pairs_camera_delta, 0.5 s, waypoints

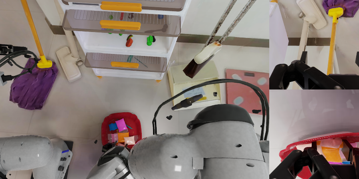R -69 283 910, 18 -11 98, -96 -23 16, 51. L -438 -143 649, 2 -19 98, -100 -7 1, 89. Camera 969, 0 -33 -94

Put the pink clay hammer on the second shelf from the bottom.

R: position x=+0 y=-8 z=-36 rotation rx=+0.0 ry=+0.4 rz=-0.2 grip=-40 | L: position x=+0 y=+0 z=+0 grip=+1
